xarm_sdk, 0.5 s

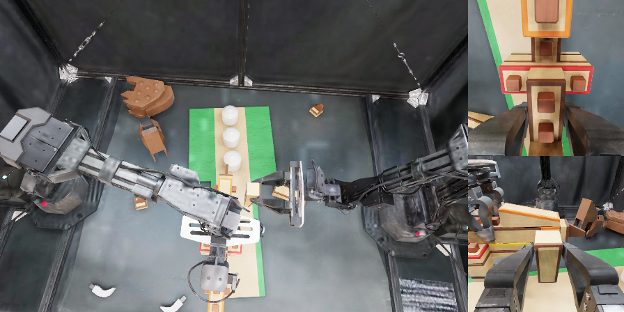R -9 -55 171, -2 100 0, 100 2 1, 31. L -108 13 159, 7 1 -100, -2 100 1, 31. Camera -260 -17 867, 44 2 -90, 8 -100 1
right.set_servo_cartesian([-8.6, -55.4, 170.8, 92.2, -89.7, 178.8])
right.set_gripper_position(423)
left.set_servo_cartesian([-108.3, 13.2, 159.0, 179.5, 4.0, -178.9])
left.set_gripper_position(417)

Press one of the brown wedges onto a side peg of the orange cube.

right.set_servo_cartesian([-4.4, -42.5, 163.8, 88.4, -88.5, 182.6])
right.set_gripper_position(0)
left.set_gripper_position(0)
